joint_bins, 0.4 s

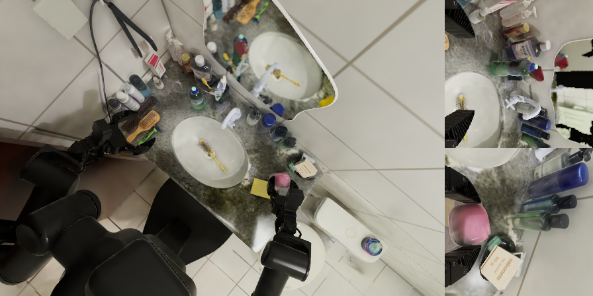R joints 2 -26 8 -129 -19 72 10, 443 -176 94, 59 32 -74, 47 -88 0, 67. L joints 58 9 48 -160 30 46 -28, 264 338 226, 79 -19 -59, -24 -97 1, 105. Camera 317 25 1070, 7 7 -100, 65 -76 -1

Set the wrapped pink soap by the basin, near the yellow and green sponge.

107 129 162 146 133 119 132 62 128 128 128 128 128 128 128 255
